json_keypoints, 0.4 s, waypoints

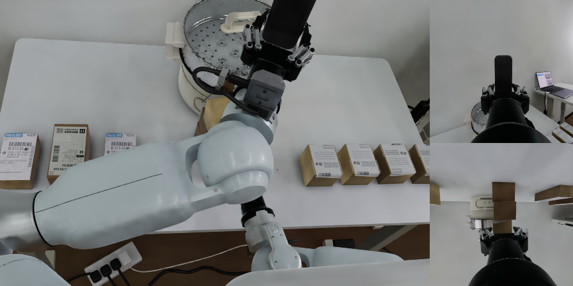R 483 -11 158, 99 16 -1, -16 99 0, 82. L 521 -45 479, 90 -43 0, -43 -90 0, 62. Camera 8 202 915, 52 -19 -83, -11 -98 16
{"right": {"points": [364.6, -30.3, 159.6, 491.2, -61.9, 158.3, 475.1, 39.1, 158.0]}, "left": {"points": [412.2, 6.5, 478.2, 503.3, -81.8, 478.6, 538.2, -7.6, 478.7]}}

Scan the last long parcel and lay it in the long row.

{"right": {"points": [414.7, -22.5, 162.0, 541.3, -54.9, 161.5, 525.4, 46.9, 161.2]}, "left": {"points": [412.3, 6.5, 478.2, 512.0, -63.4, 478.6, 529.6, -26.0, 478.7]}}
